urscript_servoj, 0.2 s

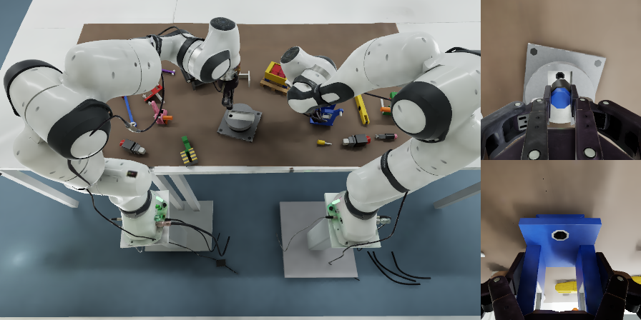R joints 16 -5 13 -145 -26 119 -36, 357 -300 39, -6 -50 -87, 99 -12 0, 75. L joints -11 -10 -38 -132 -8 124 -123, 340 67 127, -2 -1 -100, 99 -13 -2, 24. Camera -294 6 982, 42 2 -91, 1 -100 -2
servoj([0.2868, -0.0910, 0.2327, -2.5351, -0.4529, 2.0854, -0.6209]) # right
rq_move(38) # right
servoj([-0.1952, -0.1666, -0.6553, -2.3062, -0.1443, 2.1627, -2.1384]) # left
rq_move(186) # left

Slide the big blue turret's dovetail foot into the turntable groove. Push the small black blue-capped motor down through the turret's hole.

rq_move(153) # right
servoj([-0.1994, -0.1662, -0.6541, -2.3106, -0.1483, 2.1666, -2.1396]) # left
rq_move(255) # left
